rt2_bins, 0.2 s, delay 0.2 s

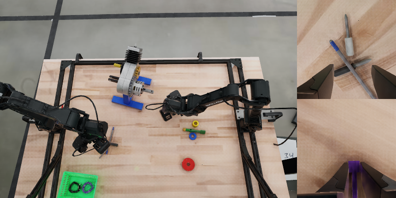R 111 -118 12, 43 24 -87, 49 -87 0, 12. L -86 231 71, -22 -23 -95, 64 70 -32, 39. Camera -276 -16 1053, 38 2 -92, 0 -100 -3

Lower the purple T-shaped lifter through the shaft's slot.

0 127 126 137 128 129 128 172 128 128 128 128 128 128 133
